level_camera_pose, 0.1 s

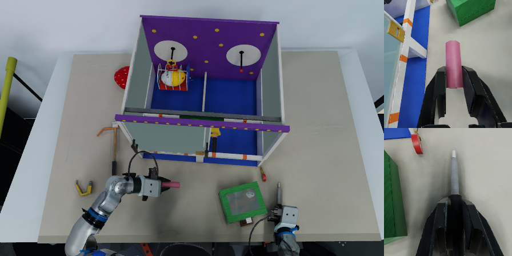R 299 1032 123, 9 59 80, 99 1 -13, 15. L -96 918 185, 79 60 15, -7 33 -94, 18. Camera 1044, -1 92 39, 100 1 0
R575758281509559580599501487015 L476730296579560515493533406018

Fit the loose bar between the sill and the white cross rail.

R575758281509560580599501488000 L476730296579560515493533406000
